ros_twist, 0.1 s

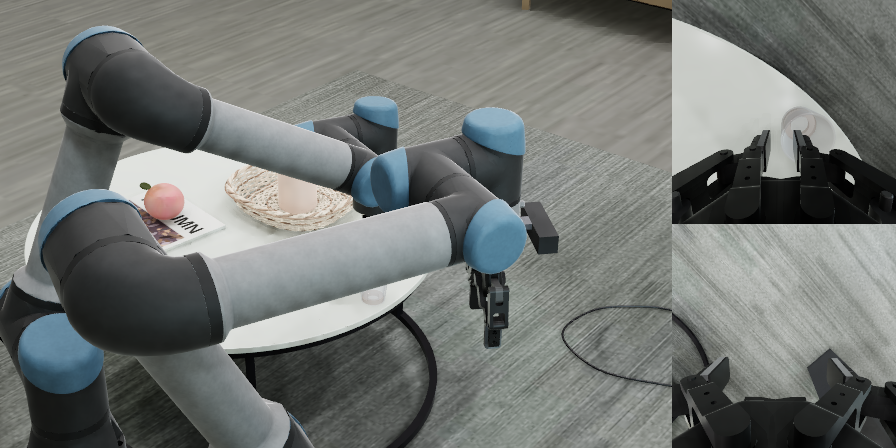R 332 -255 255, 2 -2 -100, -68 -73 0, 85. L 593 148 62, -8 -6 -100, -76 -64 10, 22. Camera -728 -910 1120, 65 57 -50, 66 -76 0

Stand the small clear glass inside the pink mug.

right_twist: {linear: {x: 0.000, y: 0.000, z: 0.000}, angular: {x: 0.00, y: 0.00, z: 0.00}}
right_gripper: {position: 0.085}
left_twist: {linear: {x: 0.001, y: 0.000, z: 0.003}, angular: {x: 0.00, y: 0.00, z: 0.00}}
left_gripper: {position: 0.000}
